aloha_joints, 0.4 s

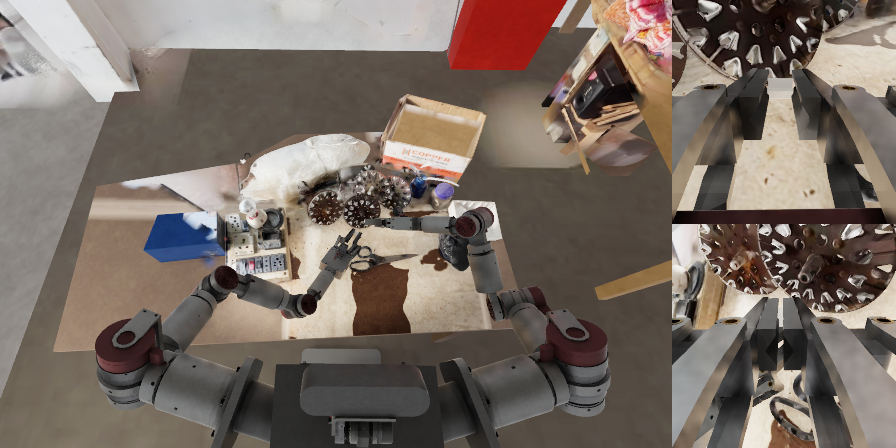R joints 135 -77 -94 -74 51 81 15, 498 -86 123, 34 67 -66, 28 -74 -61, 3. L joints 33 93 31 -65 17 63 -126, 488 -39 35, 81 -45 -38, -48 -88 1, 16. Camera -2 38 1191, 42 0 -91, 0 -100 1
[0.568, 1.628, 0.537, -1.127, 0.297, 1.092, -2.204, 0.19, 2.363, -1.336, -1.635, -1.297, 0.893, 1.413, 0.261, 0.04]

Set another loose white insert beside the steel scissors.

[0.538, 1.615, 0.558, -1.105, 0.344, 0.993, -2.232, 0.17, 2.390, -1.359, -1.608, -1.347, 0.793, 1.480, 0.468, 0.00]
